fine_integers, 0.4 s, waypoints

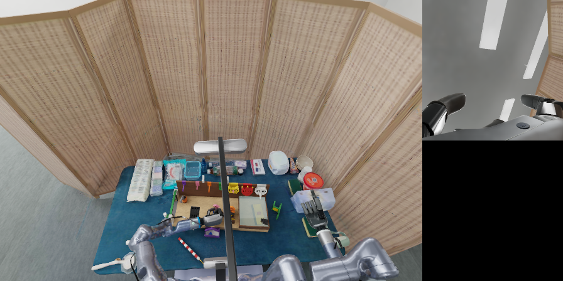R 320 -452 397, 54 2 84, 82 -23 -52, 68, tips -16 86 133, -23 146 135, -28 81 85, -45 82 78, -63 85 73. L 425 -12 93, 86 -22 -46, -30 -95 -9, 12, tips -6 95 114, 14 113 143, 16 84 79, 34 90 74, 51 88 66. Camera -105 22 1252, 69 -2 -73, -5 -100 -2
32045,-45178,39682,-5263,3876,-17425,6836,-1565,8554,13308,-2266,14582,13464,-2816,8150,8532,-4500,8227,7756,-6308,8511,7251,42493,-1203,9276,25785,-4648,15873,1225,-607,9485,11374,1432,11284,14349,1619,8410,7917,3411,8951,7358,5144,8772,6638

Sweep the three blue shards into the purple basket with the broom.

32045,-45178,39682,-5265,3868,-17421,7297,-1549,8633,13247,-2272,14520,13471,-2814,8150,8527,-4500,8227,7754,-6308,8511,7251,39154,94,9226,25662,-4960,15698,0,-604,9479,11392,1432,11273,14344,1619,8410,7917,3411,8951,7358,5144,8772,6637
